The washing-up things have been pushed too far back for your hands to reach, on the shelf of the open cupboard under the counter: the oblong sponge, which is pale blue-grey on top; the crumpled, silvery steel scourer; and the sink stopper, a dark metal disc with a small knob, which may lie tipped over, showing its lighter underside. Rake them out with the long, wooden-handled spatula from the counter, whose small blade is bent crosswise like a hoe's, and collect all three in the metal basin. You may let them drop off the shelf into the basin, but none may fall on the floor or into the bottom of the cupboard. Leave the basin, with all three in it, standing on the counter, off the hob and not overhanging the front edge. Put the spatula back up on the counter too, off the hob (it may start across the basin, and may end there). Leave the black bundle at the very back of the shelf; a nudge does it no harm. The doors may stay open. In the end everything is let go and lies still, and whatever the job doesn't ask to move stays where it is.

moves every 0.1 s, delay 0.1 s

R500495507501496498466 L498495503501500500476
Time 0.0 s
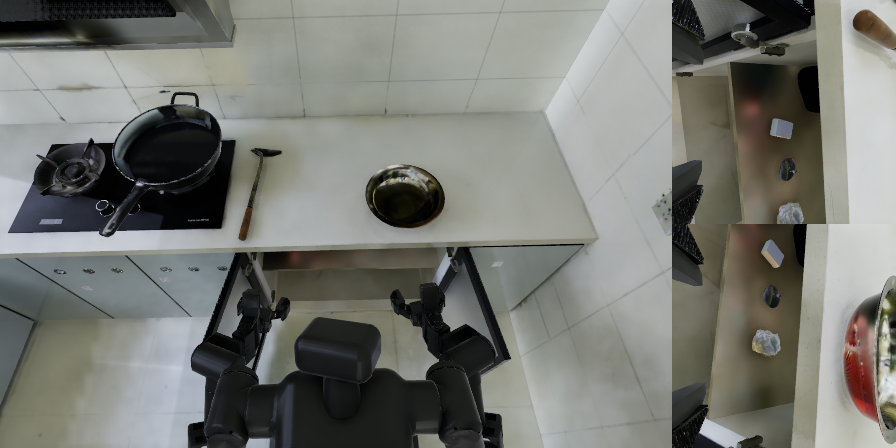C558 R555791371486554583598499518082e584783253 L442797366510560580599499488082e422784248

R501490513503493496466 L496491507502500500476
R502479525506487491469e550482532 L492481514505500500479e484498509
R501471532507482488482e565469542 L489476518507501499488e477495511
R501463536508481487495 L483475521507500500500
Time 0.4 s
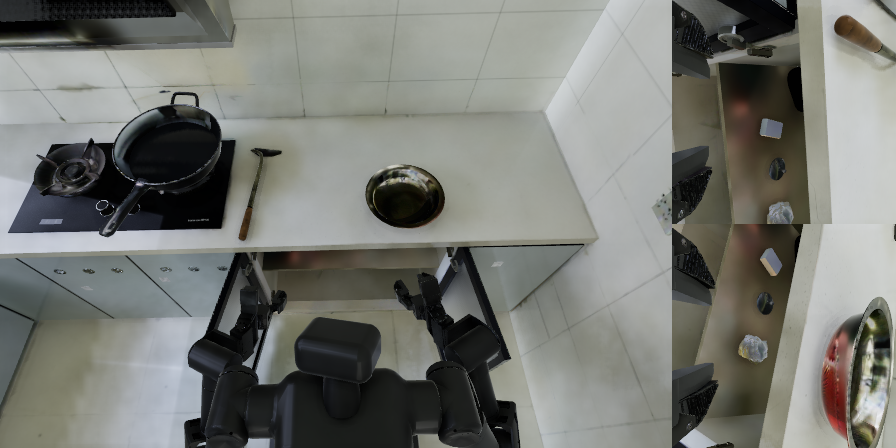C558 R554785377478552583594489532051e596778261 L441791370511556582599499487060e419784251

R499461536508481487500 L483475521507500500500
R497460535508480487500e550445541 L485474521508500500500e476492509
R498460534508480486500e544439535 L484476519507499500500e473489505
R501464533508480486500 L485481516505500500500
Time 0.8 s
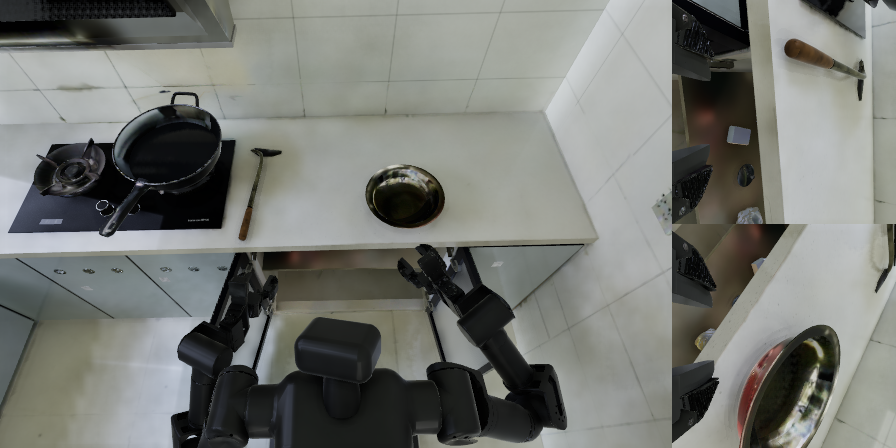C558 R553769391464548580578468555049e618760278 L435781378511546588599500487059e412782255

R502467532507480487500 L486482516505500499500
R506474531506480486500 L487484516505499499500
R509477530506481486500 L487486515505499500500
R512484528506482485500 L488488513504499500500e489494503
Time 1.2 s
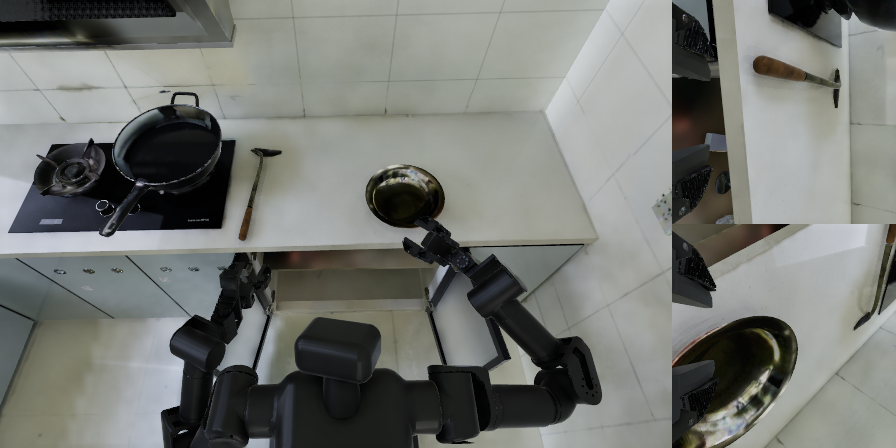C558 R553756403450549572550449570049e628738288 L431774384512540591599500487059e407780258

R514487527506482485500 L488490512504499500500
R517492524506482485500 L489492513503500500500
R519494523506482485500 L489494513503500500500
R522498519506483484500 L489494513503499499500
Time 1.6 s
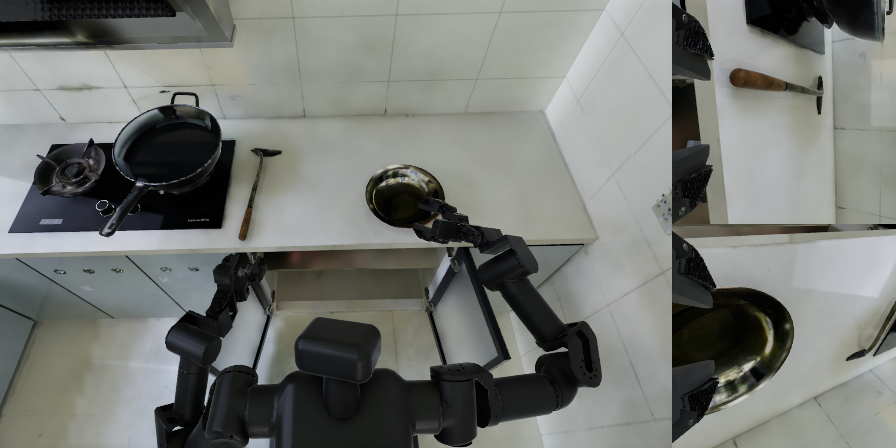C558 R559751412443555561516435574049e627733295 L427769389511535593599501488059e404778259

R524499518506483484500 L490496512503499499500
R527502514506483484500 L490497513503500500500
R528503512506483484500 L490498514503500500500
R530505508506483484500 L489498514503499499500
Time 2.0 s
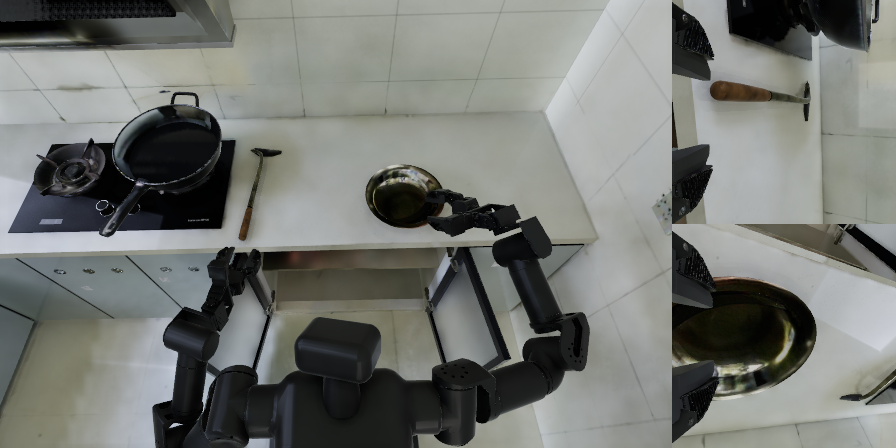C558 R568751417443564551481429568049e623735305 L423767394511530595599501488059e402778261

R530505505505483484500 L490499514503499499500
R530505500505485485500 L490500514503499500500
R528503497505486487500 L491501514
R521503496503491491500 L494501511501500499500
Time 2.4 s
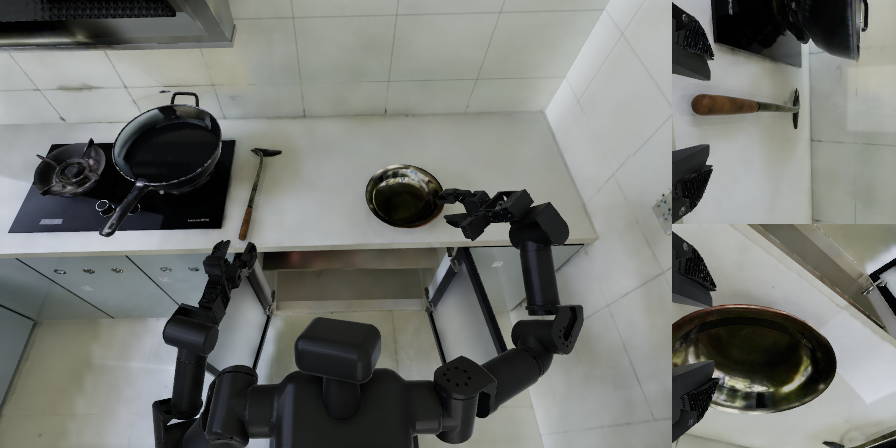C558 R579753417447573543449432554049e618733314 L419766399510526596599500489059e402777262

R514502497501494494500 L496500508
R506502498500497497500 L498501504
L498501502
L499502501
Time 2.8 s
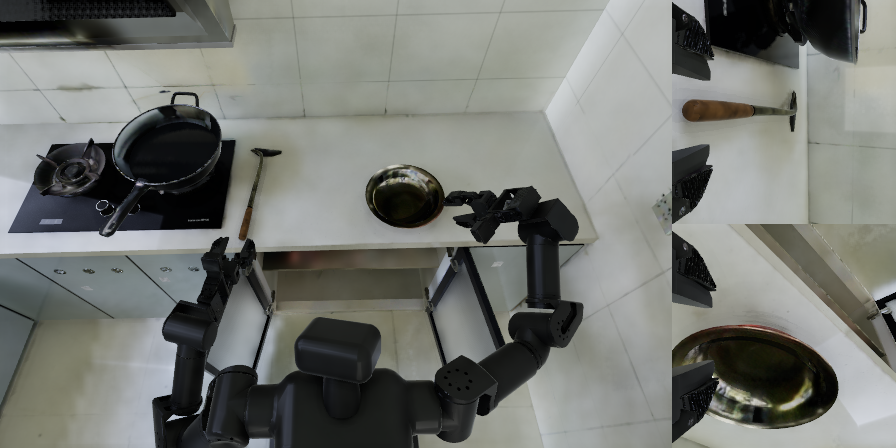C558 R584753416450577540440436548049e617731317 L418765402510525596599500489059e401777264

L499502500
hold
L499502500
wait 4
R496505502 L500505506
R493510504 L501509512
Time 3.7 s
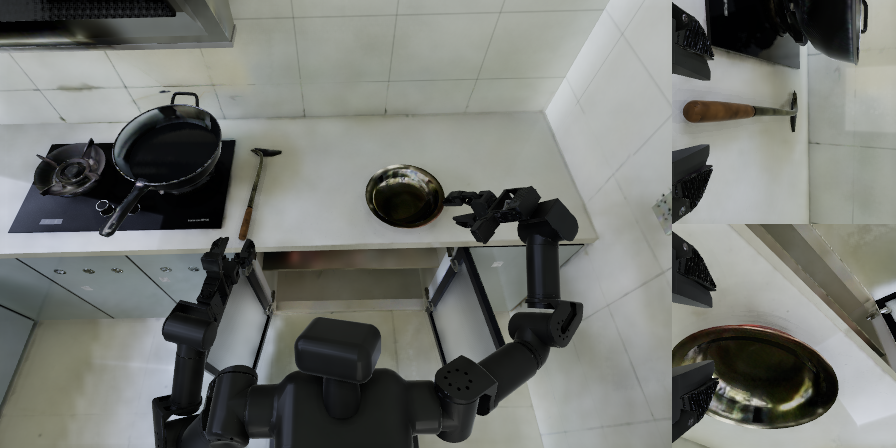C558 R584754416450576541441436548049e616731317 L418766402510525596599500489059e401777265

R488518507 L503514519
R485521508 L503515523
R485522508 L503515523
R487521509 L504512522
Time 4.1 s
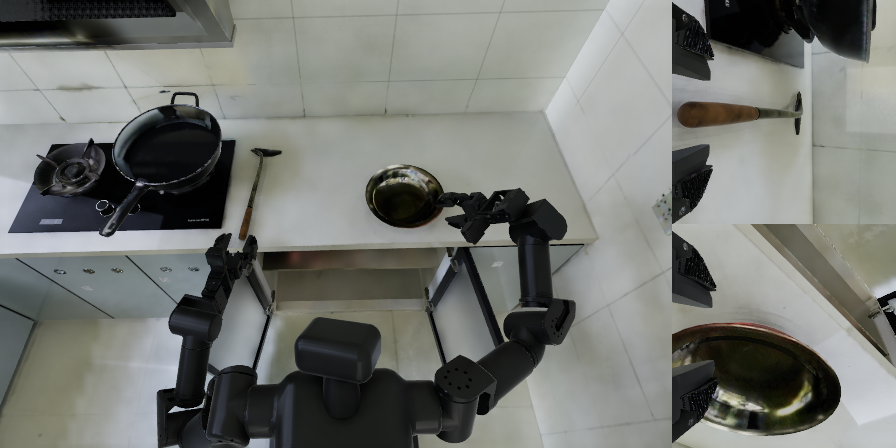C558 R578762420450576541441435548049e614734319 L418773411510525596599500490059e402778270

R487520509 L503508518
R488520509 L503505514
R491515507 L502502508
R493511504 L502500503
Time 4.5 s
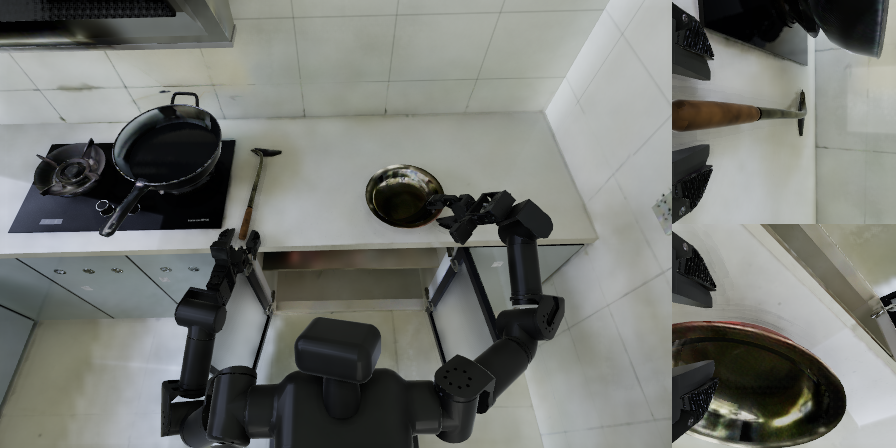C558 R574768423450576541441436548049e611736321 L419775416510525596599500490059e402778274

R497505502
R499503500
hold
hold
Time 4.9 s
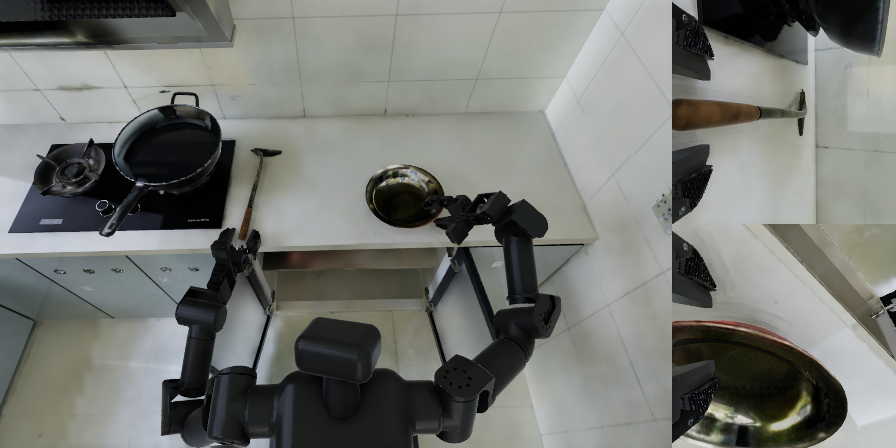C558 R573770424450576540441436548049e610737322 L419775416510525596599500489059e402778274

hold
hold
R501499500500500500460 L500499500501500500460
R501499500500500500460 L500500500501500500460
R501499500500500500460 L500502500500500500460
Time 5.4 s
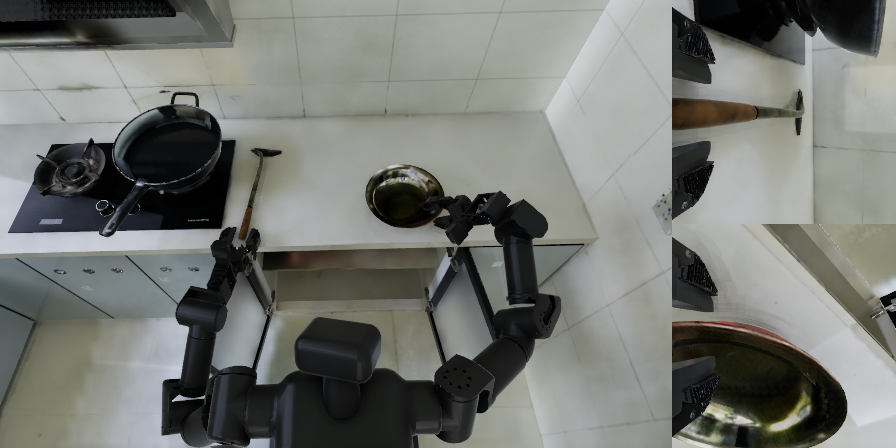C558 R573770424450577540441436548032e610737322 L419775416510524597599500489044e402778274

R501499500500500500478 L500502500500500500465
R500498501501500500486 L500501500500500500475
R500498501501500500486 L500501500500500500475
R500498500501500500486 L500501500500500500475
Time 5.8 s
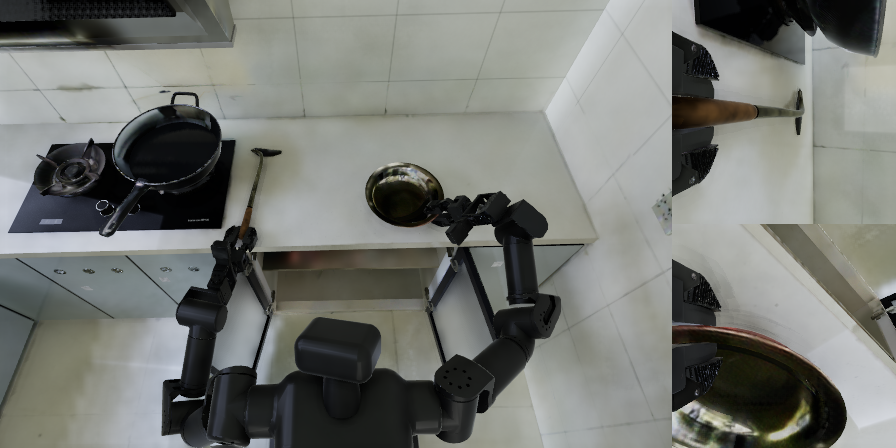C558 R573771424450577540440436549015e610737322 L419775416510524597599500489027e402778274

R500498500 L500499500500500503490
R500498500 L500498500500500507490
L500494499501500513490
L502491499502501517490
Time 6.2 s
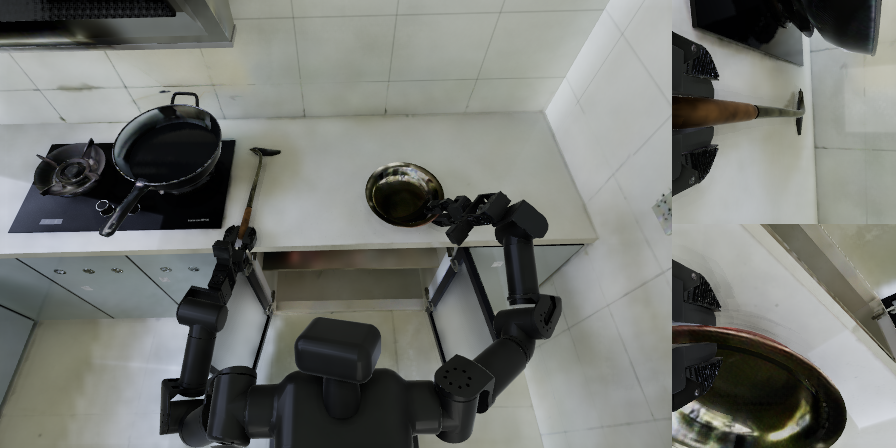C558 R573770424450577541440436548015e611737322 L418775417508524597599506490027e401777274

L503487499502501520490
L504485499502501521490
L504483500503501522490
L505482500504501522490
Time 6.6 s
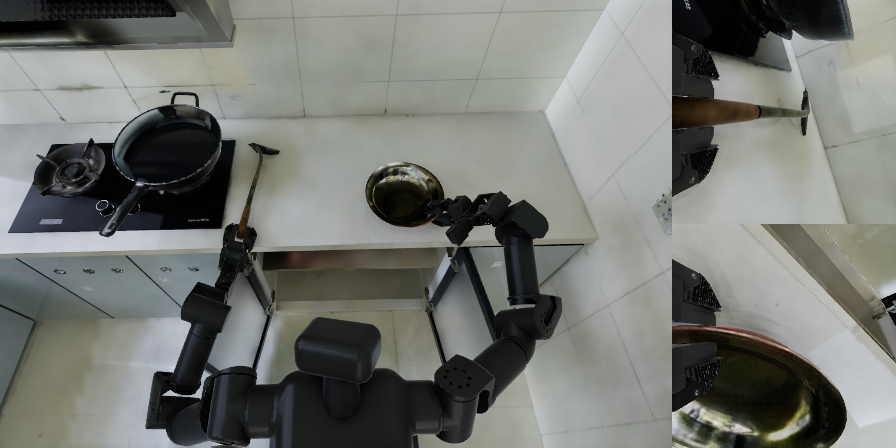C558 R573770424450577541440436548015e611737322 L418772416502524597594533490027e394772276

R500493500 L505480500503502521490
R500486500 L505479500503502521490
R500482500 L504473499503501517490
R501483500 L506469498503501513490
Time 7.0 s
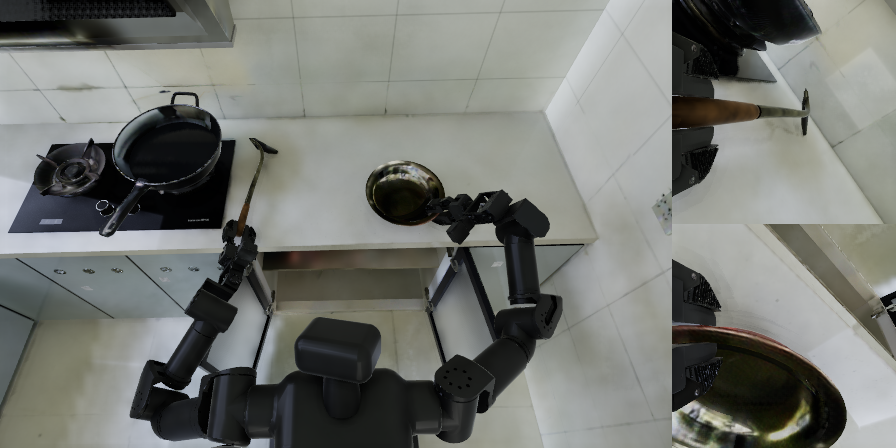C558 R573767424450577541441436548015e611736322 L418768416496522598580559490027e388765279

R501490500 L505462498504501510490
R500496501 L504459498504501508490
L504466498503501505490
L505474499503502503490
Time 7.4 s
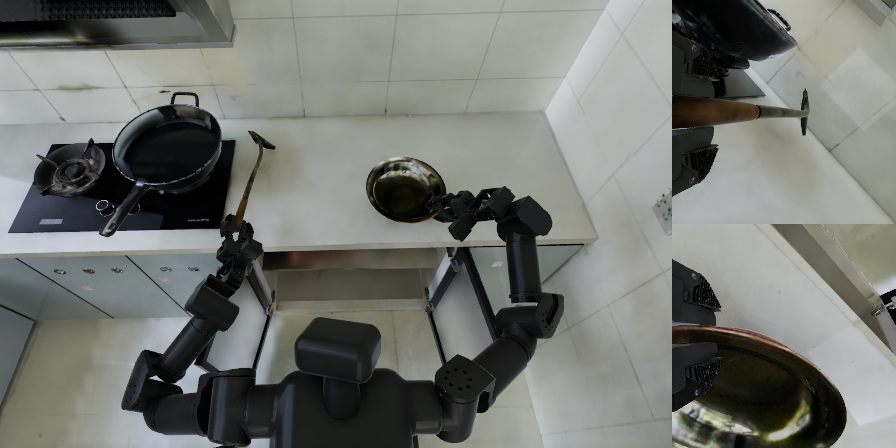C558 R573764424450576541441435548015e611735322 L418758415493519598572569491027e384760283

L504484499502502502490
L503488499
L503490500
L503490500
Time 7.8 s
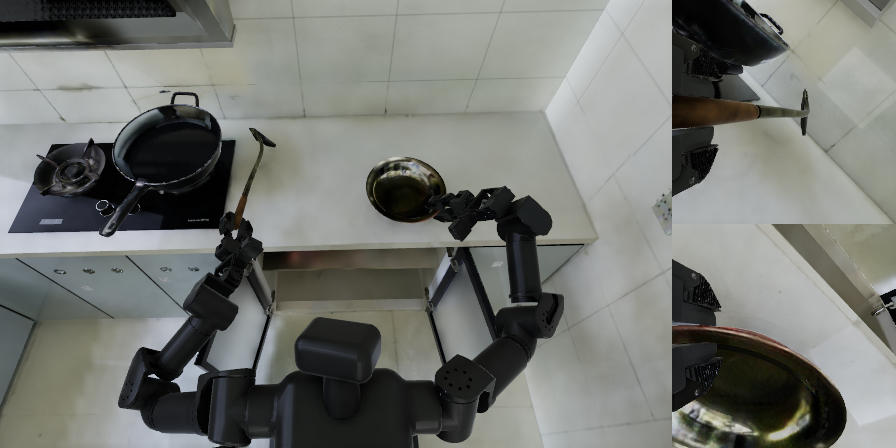C558 R573764424450576541441435548015e611735322 L418755415494519598570570491027e383758284

L503490500
L503492500
L502496500
L501498500
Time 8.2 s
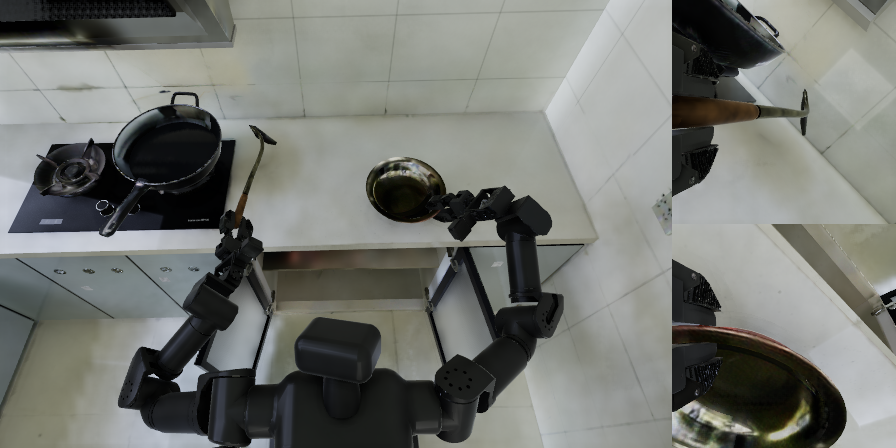C558 R573764424450577541440436548015e611735322 L419753415494518598570571491027e383758284

hold
hold
R498500493500498500490 L504500497501501500490
R495500487500496500490 L509500494501503500490
R490499474500492500490 L518501487502508501490
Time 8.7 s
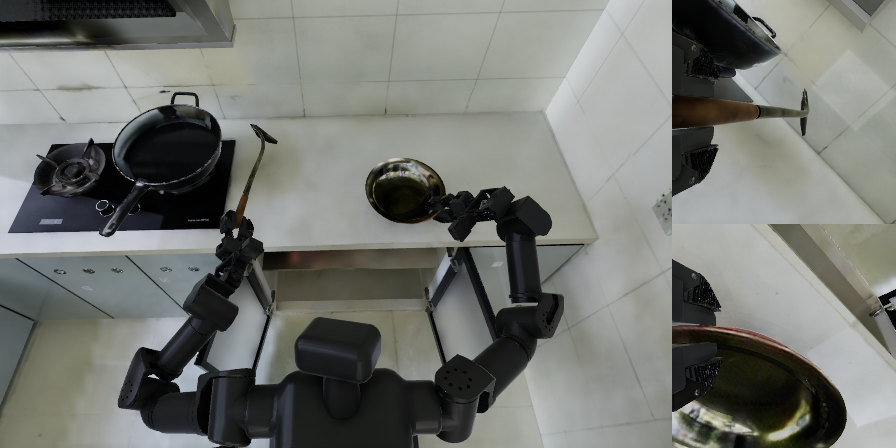C558 R572764422449577539439436547015e612736320 L421752414496516599570571491027e382757282

R486498464500490500490 L525502482503511501490
R482497454500488500490 L530504476502514501490
R480497449500486499490 L532505473502515501490
R479498447500485499490 L532503472502515501490
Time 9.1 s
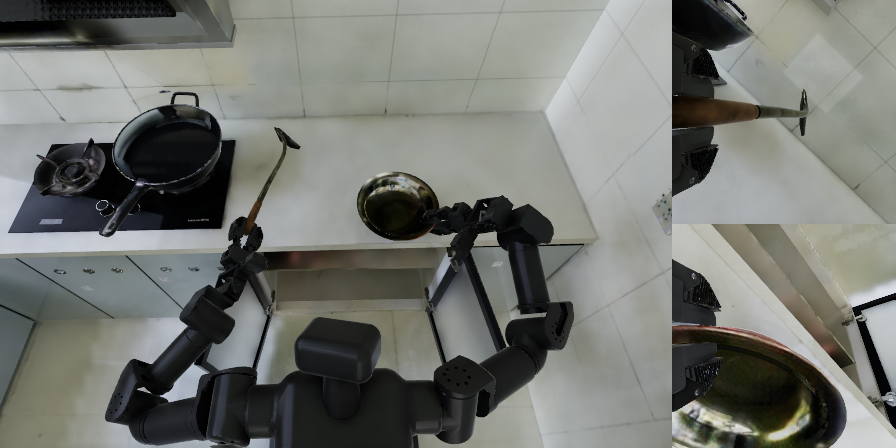C558 R566763408444577532434436538015e617736314 L431751407512512599567572483027e379754274

R479498446501486499490 L532505471501515501490
R479500447501487499490 L531503470501515501490
R477500448500487500490 L530502470501515501490
R477505451500487500490 L528500469500516501490
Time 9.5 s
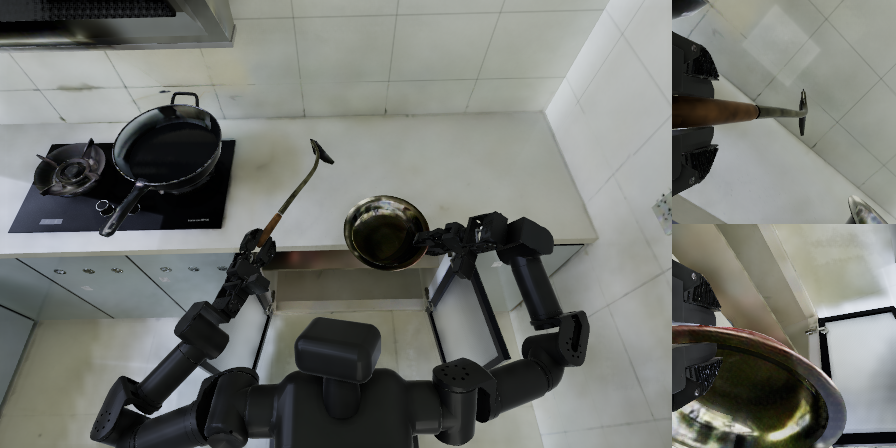C558 R558763387440577521427436525015e623734304 L445751395534509594561574471027e377750263

R478509454500488500490 L526499468500516500490
R478515458500490500490 L523497468500515500490
R478519461500491500490 L521497467498515501490
R478525464500493500490 L520495466498515502490
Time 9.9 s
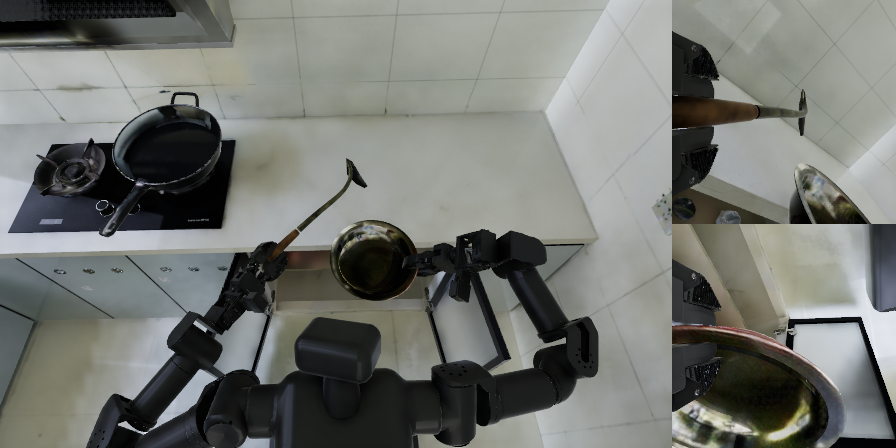C558 R549767370438577512424436514015e627732297 L456750382555509583552574458027e378748253

R478530468500494500490 L520494466497515502490
R478536473499496500490 L520496467496515503490
R478540476 L520497468495515503490
R478545481 L522501470494515505490
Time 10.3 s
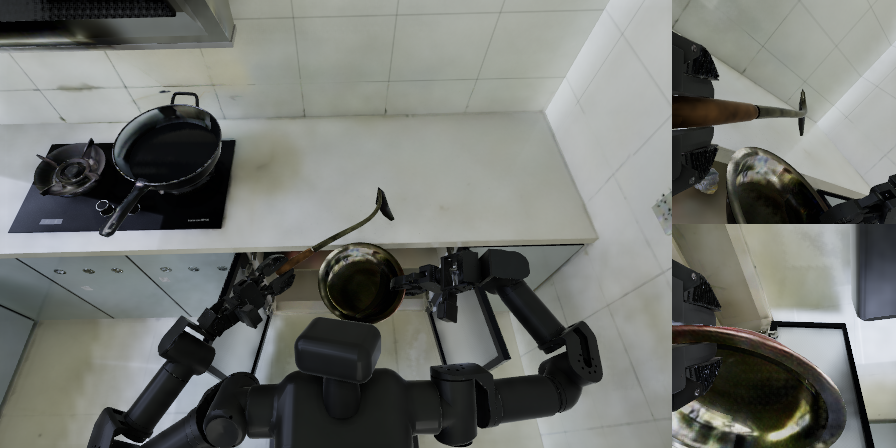C558 R539782359438578509423437508015e628734292 L466748366573516566536574442027e378745249

R478548484499501500490 L524504472493514507490
R478554488499504500490 L526509475492513510490
R479557490499505501490 L527514478491511512490
R479560491498507501490 L525519485491508513490
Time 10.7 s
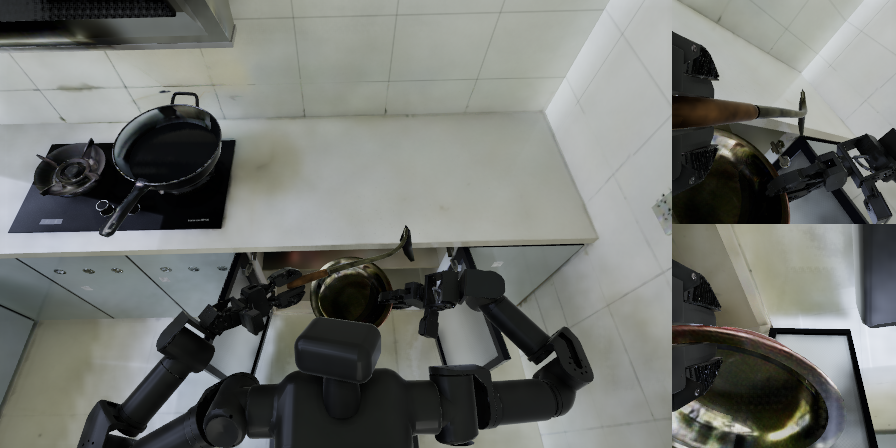C558 R533800357439578512423438511015e626741290 L474751357580531551517570431027e376741253

R480562494498508501490 L522522489491506513490
R482563495498509501490 L514527496491501512490
R483564495498510501490 L508529501492497510490
R484564494498510501490e477538483 L498532508492491508490
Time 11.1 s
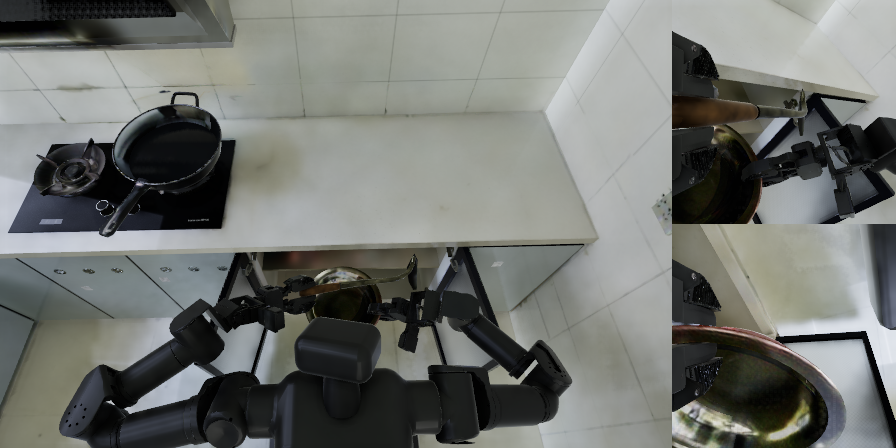C558 R525828357441578521425437521015e619757285 L482761354574551543502563422027e370727269

R483565492498510501490 L491533511493487506490
R484563493498510501490 L483534515494484504490
R485561495499510500490 L480533516494482503490
R485556497499510500490 L476533518495480502490
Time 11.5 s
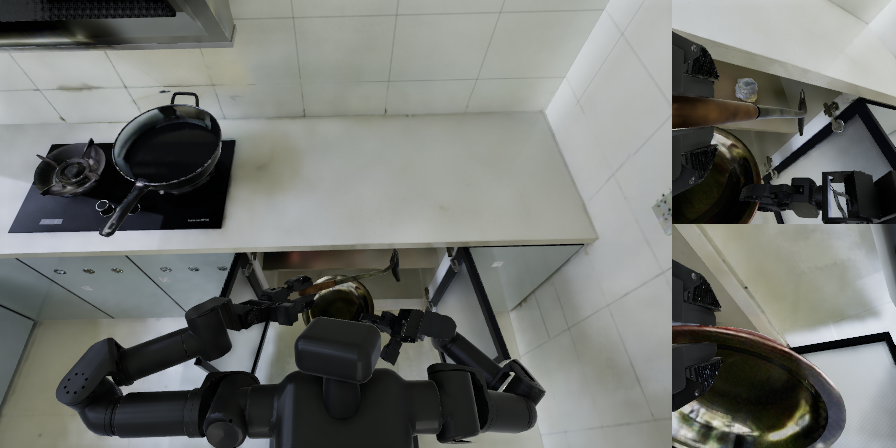C558 R520850357444578528428437531015e609769281 L478771359562558553514558420027e369718280

R484553498498510500490 L472532521496479501490
R483550503499511500490 L471531520496479500490
R483548506499511500490 L472530519496478500490
R481545511499511501490 L474527519497478499490
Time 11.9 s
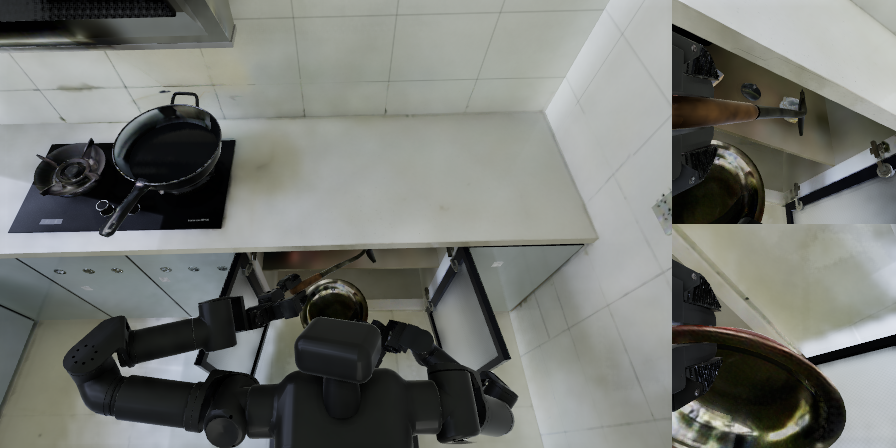C558 R513870358449578536434437541015e596780279 L468782367545560566538555425027e372710290

R480543516499512500490 L476526519498477499490
R479536523500513499490 L481526519498476499490
R478530526500512499490 L487526519497476499490
R478519530500512500490 L496525520497476499490
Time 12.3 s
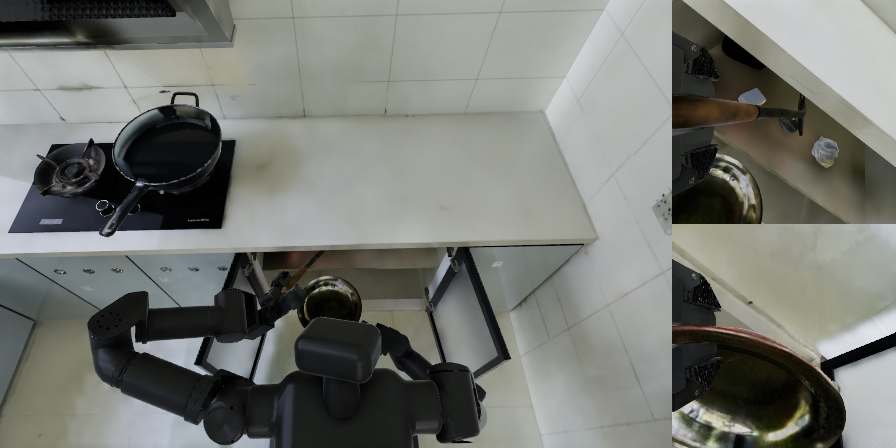C558 R505886366456578544442438553015e578787283 L460791375522560577562552441027e378708306

R479511534500512500490 L502523521498476498490
R482502534500511500490e469499525 L510521519498478498490
R485496533500509499490e475496525 L512520518497480498490
R489494524501505499490 L512514514498486498490
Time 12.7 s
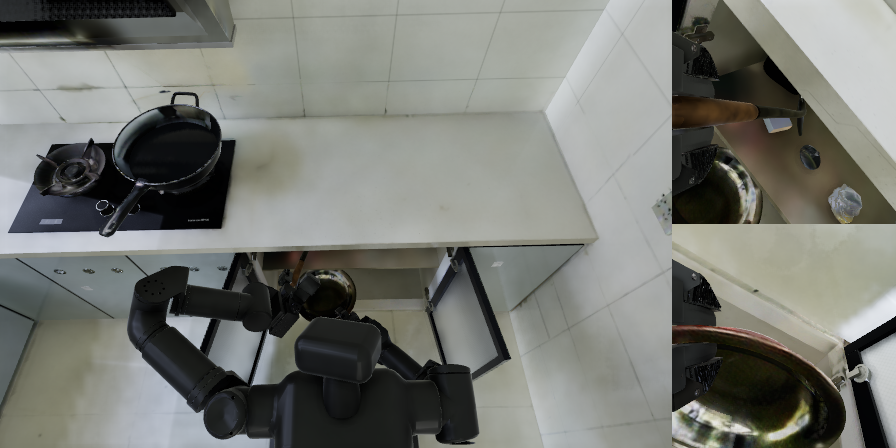C558 R498890379463579550452438562015e563789291 L462799382498562578579549463027e391711324

R489494513501503500490 L508509511499491499490
R496498505 L503505506500495500490
L499502504
L497501503
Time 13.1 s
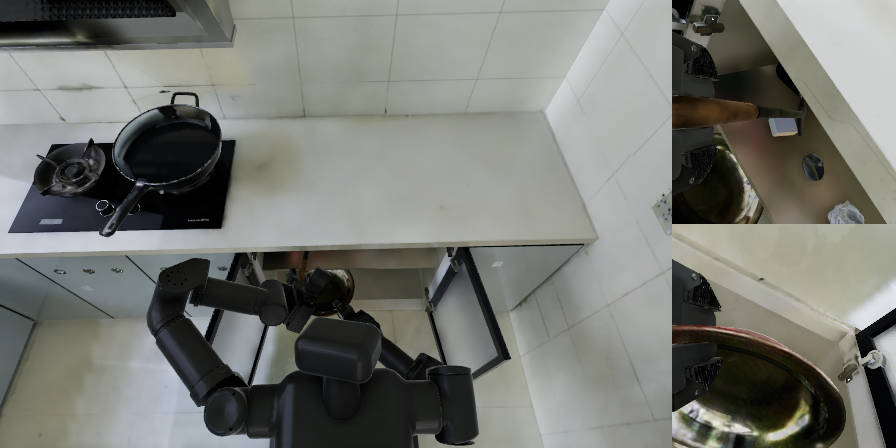C558 R495888384466578552454438564015e559788295 L466801385491564577583547471027e399715331

L497501504
L497501504
L497501503
L498501502
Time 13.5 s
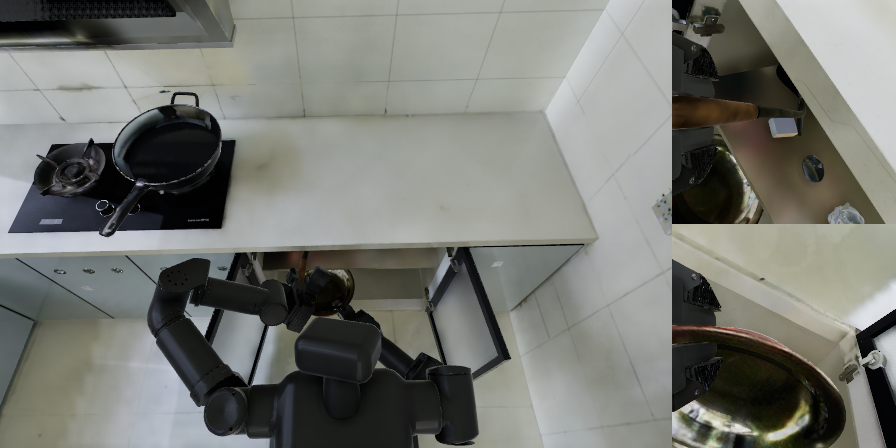C558 R495888384466578552454438564015e559788295 L465801385490563577583547472027e399715331

L498500501
L499500501
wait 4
L499505508
L498509516
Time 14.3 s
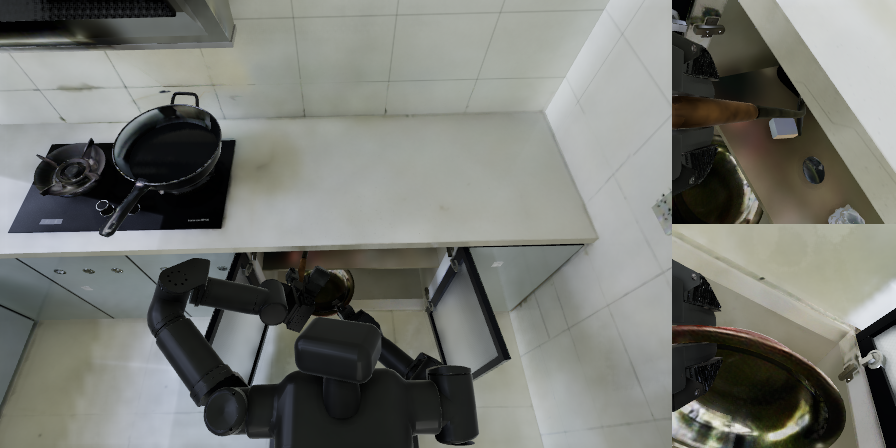C558 R495888384466578552454438564015e559788295 L465802387490563577583547472027e399716332

L495517532502500499490
L494524543
L493527542500495494490
L496525537498492488490
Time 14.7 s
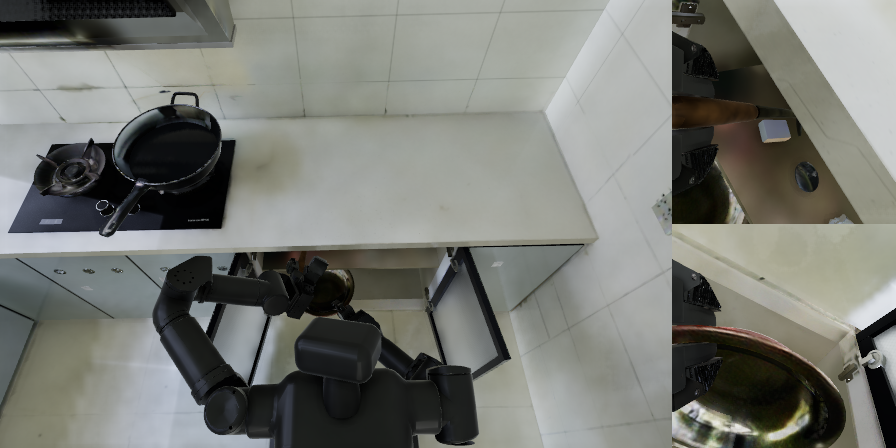C558 R495888384466578552454438564015e559788295 L464809400491563578585545473027e401718333

L498519525496491485490
L499513515495490485490
L499510509494490484490
L498509508495490484490
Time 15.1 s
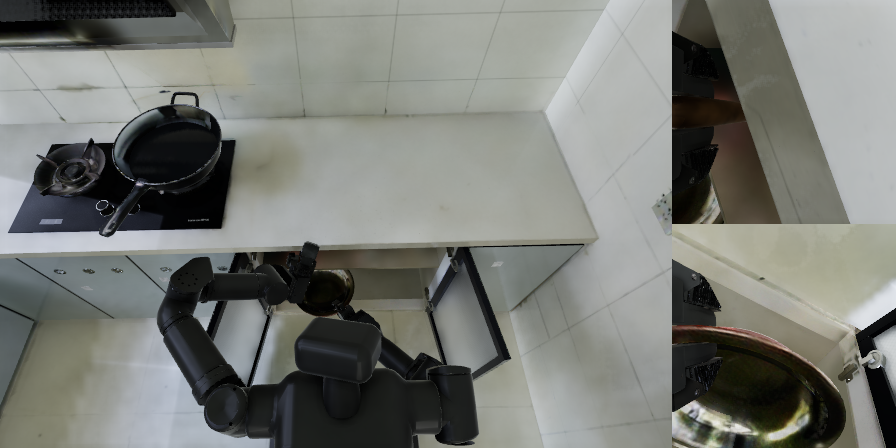C558 R495888384466578552454438564015e559788295 L464816409495569572595526482027e402724333

L496507506495491486490
L496506502495492487490
L498500490496495493490
L500496477497498498490
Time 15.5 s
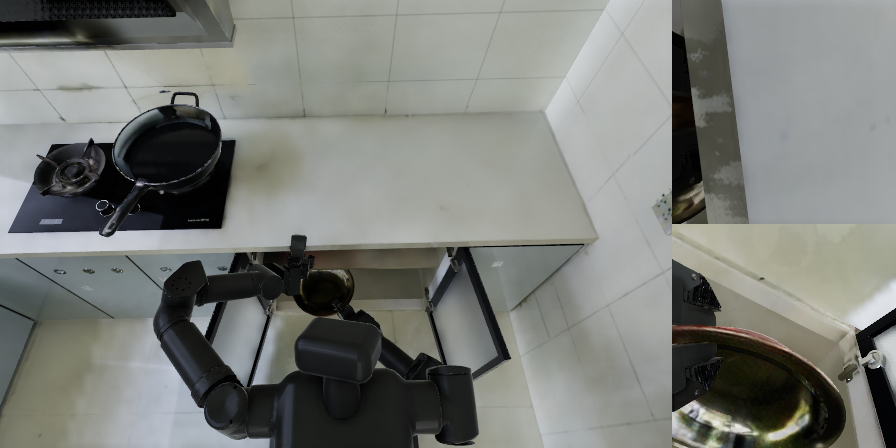C558 R495888384466578552454438564015e559788295 L462818410500574567599507492027e398726330

L507493468496501499490
L508492467496501499490
L506492467497501499490
L507493466497501499490
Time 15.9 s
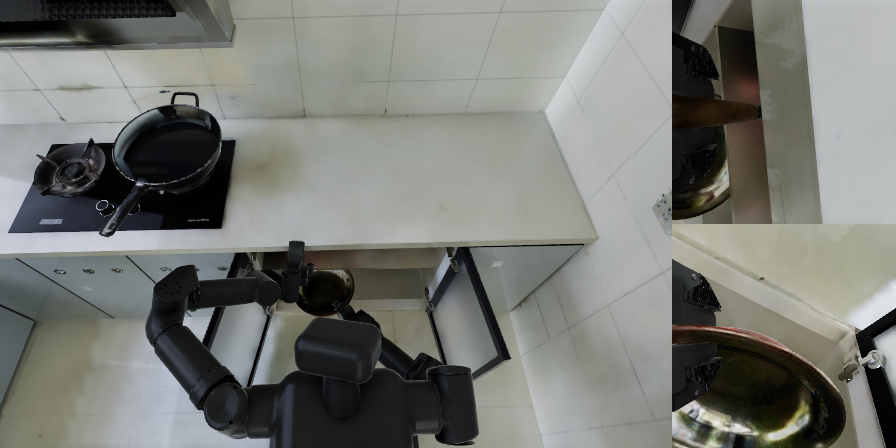C558 R495888384466578552454438564015e559788295 L462816400500577564600506493027e394725327

L506496465
L507497464
L506500469
L505502475
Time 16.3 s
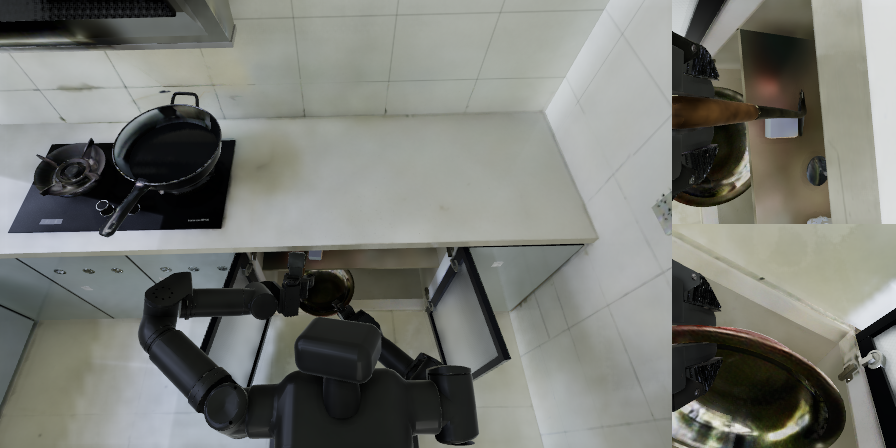C558 R495888384466578552454438564015e559788295 L464814388500578563600506493027e391725323

L503501486
L503501492
L503500496
L503500496
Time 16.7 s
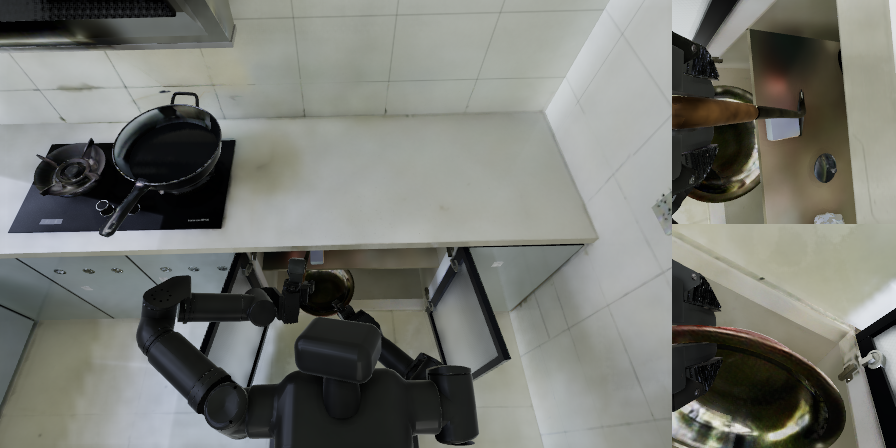C558 R495888384466578552454438564015e559788295 L464814384500578562600505493027e390725322

L502500497
L501500498
hold
hold
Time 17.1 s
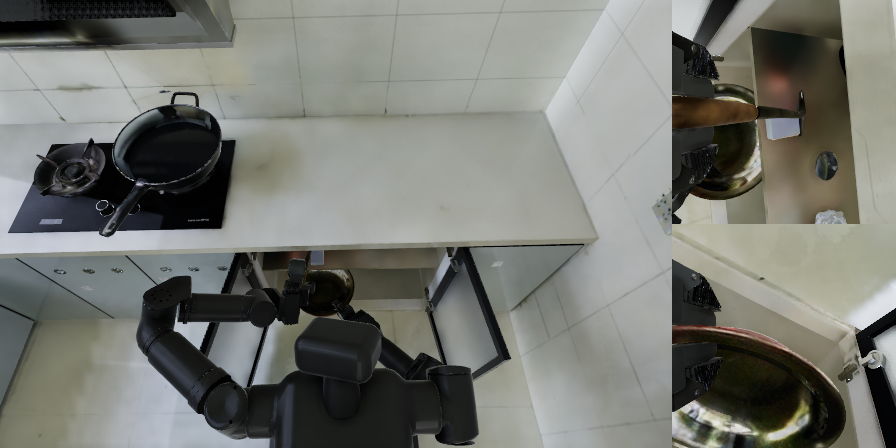C558 R495888384466578552454438564015e559788295 L464814383501578562600505492027e389726322

hold
R505500500 L501500492
R510500500500501500490 L502500484
R513501500 L503501477
R513501500499502500490 L503501474
R508501500 L503501474
